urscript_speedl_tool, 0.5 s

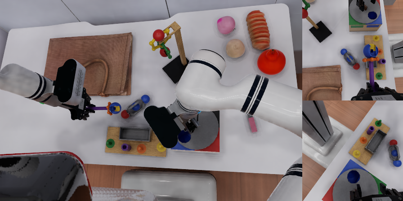R -64 678 122, -20 98 -5, -55 -7 83, 48. L -324 624 159, 15 99 -1, -6 0 -100, 9. Camera 831, -21 94 26, 98 22 0

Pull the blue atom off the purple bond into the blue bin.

speedl(in_tool([0.078, 0.069, -0.037, -0.23, 0.55, 0.40]), a=5) # right
rq_move(20) # right
speedl(in_tool([0.000, 0.000, 0.000, 0.00, 0.00, 0.00]), a=5) # left
rq_move(255) # left
